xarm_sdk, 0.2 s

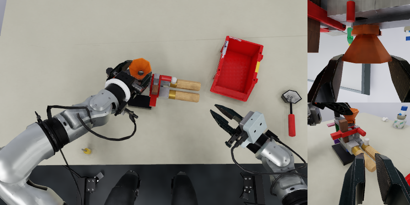R 300 -145 185, 61 79 -12, 79 -61 0, 14. L 389 50 190, 78 -40 -49, 46 89 0, 54. Camera 137 -6 823, 26 2 -97, 8 -100 0
right.set_servo_cartesian([300.0, -144.7, 185.1, -179.4, -83.0, 51.7])
right.set_gripper_position(148)
left.set_servo_cartesian([389.2, 50.1, 190.0, 179.7, 60.9, 152.2])
left.set_gripper_position(558)

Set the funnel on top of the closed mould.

right.set_servo_cartesian([300.1, -144.8, 185.1, -179.1, -83.1, 51.4])
right.set_gripper_position(146)
left.set_servo_cartesian([390.0, 52.5, 189.9, 177.9, 60.4, 140.2])
left.set_gripper_position(403)
